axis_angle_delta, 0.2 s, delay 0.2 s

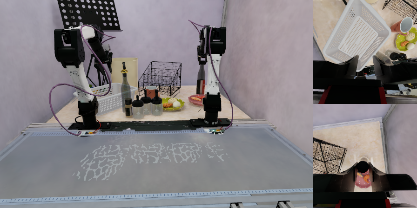R 477 -377 247, 72 -9 -69, -13 -99 -1, 33. L 263 257 234, 52 -20 -83, -11 -98 16, 46. Camera -816 3 429, 93 -3 -36, -4 -100 -1

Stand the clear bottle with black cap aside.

right position: 1.5 -0.3 0.1; rotation: -0.22 -0.95 -0.21 4.4; gripper: 0.0
left position: 0.0 0.0 0.0; rotation: -0.07 0.12 0.99 0.1; gripper: 4.5
